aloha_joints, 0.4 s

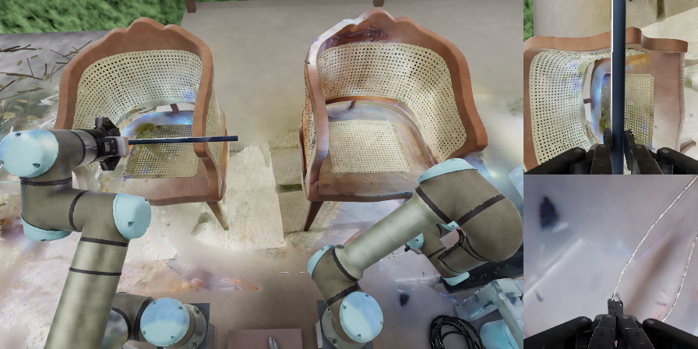R joints 23 -44 119 -162 -88 -22, 325 -661 161, 2 7 -100, 69 72 7, 1. L joints 81 -127 110 -118 -83 -96, 397 370 850, 70 0 -71, -71 0 -70, 15. Camera -112 -14 1409, 57 1 -82, -2 -100 -2
[1.407, -2.221, 1.922, -2.060, -1.454, -1.679, 0.18, 0.406, -0.771, 2.083, -2.836, -1.528, -0.392, 0.01]

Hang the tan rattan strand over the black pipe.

[1.407, -2.221, 1.922, -2.060, -1.454, -1.679, 0.00, 0.473, -1.222, 2.142, -2.385, -1.467, -0.463, 0.00]
